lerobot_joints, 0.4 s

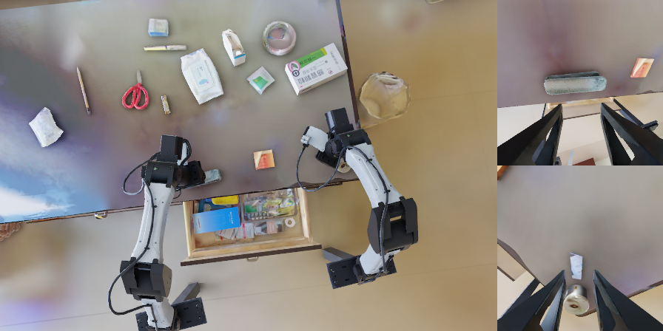R joints 1 114 82 -53 -6 -48, 385 -290 46, 8 10 -99, 76 -65 0, 41. L joints -19 124 110 -71 14 -20, 401 128 100, -1 -26 -97, 0 -97 26, 54. Camera 248 -3 1233, 13 -3 -99, -25 -97 0
{"right_j1.pos": 0.7, "right_j2.pos": 113.5, "right_j3.pos": 81.6, "right_j4.pos": -53.3, "right_j5.pos": -5.7, "right_j6.pos": -48.4, "right_grip.pos": 42, "left_j1.pos": -18.9, "left_j2.pos": 124.2, "left_j3.pos": 109.5, "left_j4.pos": -70.9, "left_j5.pos": 14.4, "left_j6.pos": -19.6, "left_grip.pos": 55}

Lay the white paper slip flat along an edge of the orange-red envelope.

{"right_j1.pos": 1.1, "right_j2.pos": 114.1, "right_j3.pos": 78.2, "right_j4.pos": -49.5, "right_j5.pos": -5.9, "right_j6.pos": -47.9, "right_grip.pos": 41, "left_j1.pos": -19.0, "left_j2.pos": 124.3, "left_j3.pos": 109.7, "left_j4.pos": -70.7, "left_j5.pos": 13.7, "left_j6.pos": -19.6, "left_grip.pos": 56}
